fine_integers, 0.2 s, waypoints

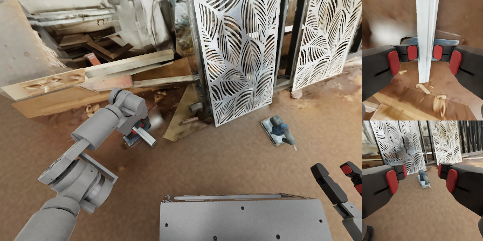R 278 -434 318, 93 2 -38, 2 -100 0, 106. L 546 444 29, 4 7 -100, -72 69 2, 20. Camera 261 199 941, 35 -2 -94, -2 -100 2
27846,-43395,31824,-25962,-277,-17499,10600,54611,44354,2851,-12077,28335,736,2026

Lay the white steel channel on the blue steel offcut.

27844,-43405,31823,-25963,-266,-17500,10600,54803,44394,2737,-11965,28382,732,1142
